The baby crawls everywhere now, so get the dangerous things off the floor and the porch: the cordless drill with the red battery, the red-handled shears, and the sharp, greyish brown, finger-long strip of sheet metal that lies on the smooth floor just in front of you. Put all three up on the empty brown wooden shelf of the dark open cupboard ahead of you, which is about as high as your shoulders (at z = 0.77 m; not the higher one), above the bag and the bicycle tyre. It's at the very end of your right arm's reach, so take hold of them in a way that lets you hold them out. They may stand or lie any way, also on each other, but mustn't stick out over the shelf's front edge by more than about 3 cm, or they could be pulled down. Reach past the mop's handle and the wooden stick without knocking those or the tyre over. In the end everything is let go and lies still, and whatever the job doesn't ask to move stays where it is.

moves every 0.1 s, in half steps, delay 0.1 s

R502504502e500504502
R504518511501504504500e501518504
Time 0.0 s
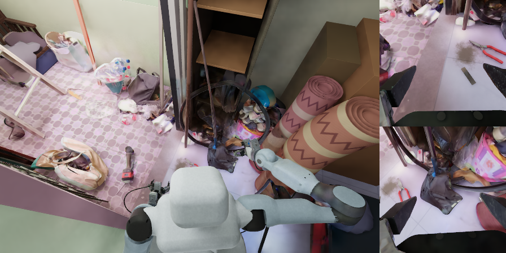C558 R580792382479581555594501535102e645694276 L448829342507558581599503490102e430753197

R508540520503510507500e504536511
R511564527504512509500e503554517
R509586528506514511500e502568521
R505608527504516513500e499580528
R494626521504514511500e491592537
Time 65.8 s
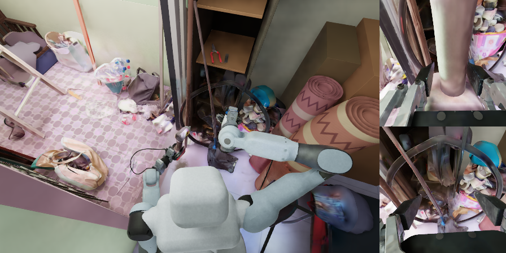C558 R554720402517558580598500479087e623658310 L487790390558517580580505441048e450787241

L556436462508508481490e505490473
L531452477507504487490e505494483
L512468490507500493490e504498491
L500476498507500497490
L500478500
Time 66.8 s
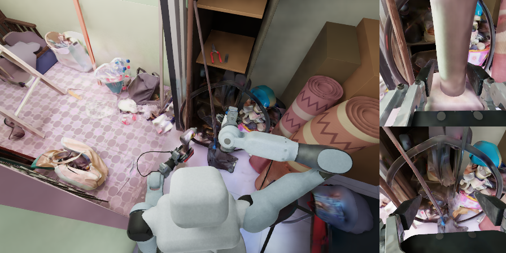C558 R554720402517558580598500479087e623658310 L495782385562509578578501438048e450786236

L500494500
L500496500
hold
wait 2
R493530497506486501500
R487558495511472504500
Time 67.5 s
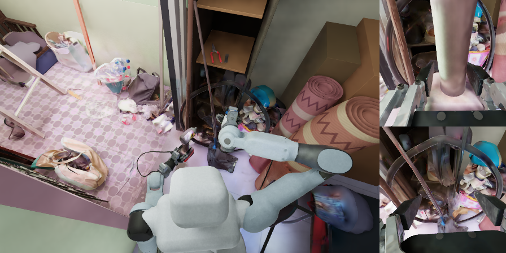C558 R553720403513555582599501484087e626661309 L495781385562508578578501438048e450786236

R494562487504480503500
R493562484504480503500
R485564493511472504500
R494566487504482503500
R493566484502480502500
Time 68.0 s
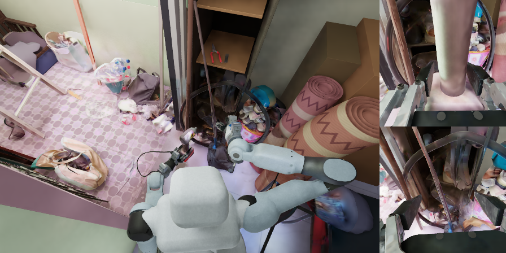C558 R550734402494549587600505505087e636676302 L495781385562508578579501438048e450786236

R485564491509472504500
R496564487502482502500
R489564482504482503500
R475558483511472504500
R487558481501484504500
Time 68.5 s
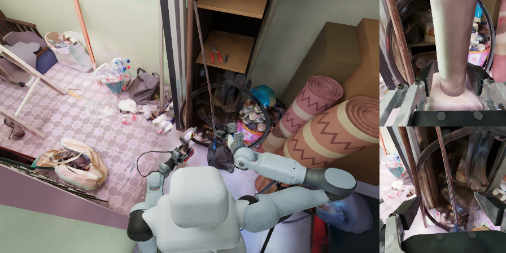C558 R545744400474539588596505527087e642688295 L495781385562508578579501438048e450786236

R485548481502486502500
R464542475510474502500
R478544477504482503500
R476538477504486503500
R457530469507480503500
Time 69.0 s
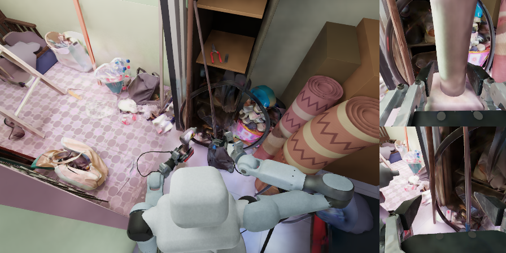C558 R537754394455532584589505545087e643694292 L495781385562508578579501438048e450786236

R460536466504482503500
R460530466506484501500
R450524462506482501500
R445528457504480501500
R468518474504488501500
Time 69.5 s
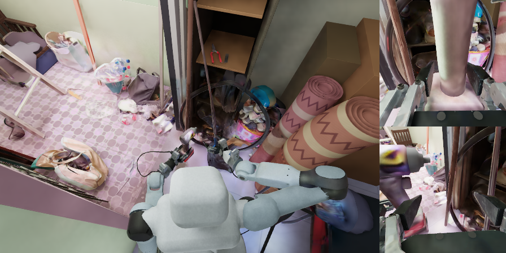C558 R523759385440526576579503561087e641693300 L495781385562508578579501438048e450786236

R468518474504488501500e490506529
R455516467506484503500
R448518462506484503500
R466516475504490501500
R472514478502490500500
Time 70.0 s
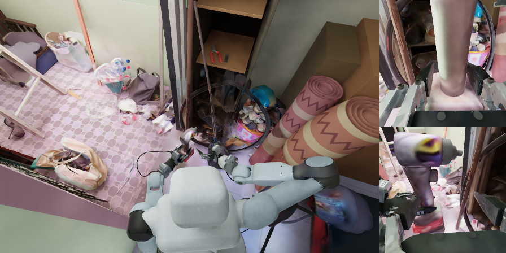C558 R513763377431521569571502570087e637693310 L495781385562508578579501438048e450786236

R473510481504490501500
R475508481504492501500
R480508486502494500500
R484506489502494500500e499518506
R487504493e502520500
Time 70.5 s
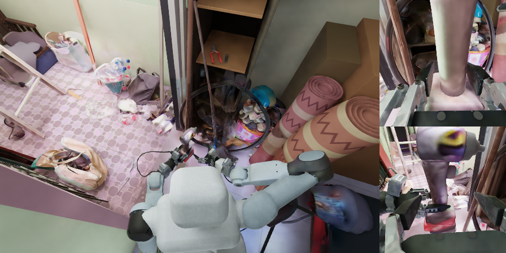C558 R506764372426519564565500576087e634694316 L495781385562508578579501438048e450786236

R491506496502498500500
R493504497
R494504497502496500500
R493502497
R493504497
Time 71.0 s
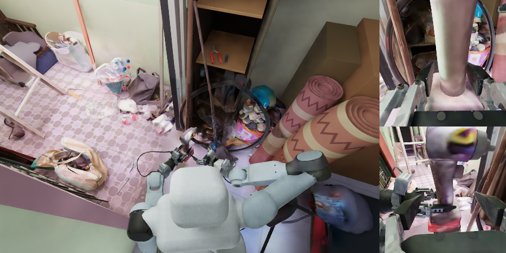C558 R504765370424518562563499577087e634697317 L495781385562508578579501438048e450786236

R494502497500498500500e503514496
R496500497e506512491
hold
hold
R502502502
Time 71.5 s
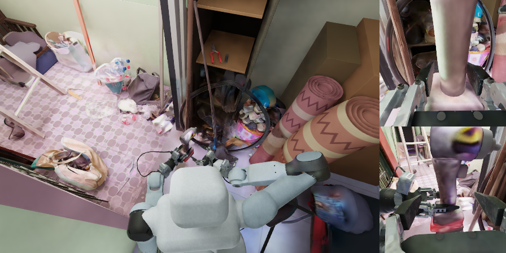C558 R503765370423518562562499578087e633698318 L495781385562508578579501438048e450786236

R504502503
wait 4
R476506518
R454512538500500502500
R463506525
R471508525
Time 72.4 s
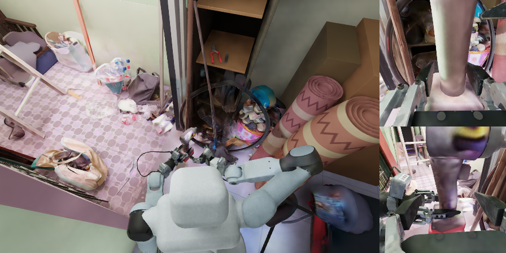C558 R497767375423517562562499578087e628699325 L495781385562508578579501438048e450786236

R466510528500500502500e476524532
R464506530e476526528
R481506517
R483504513500500502500
R483506515
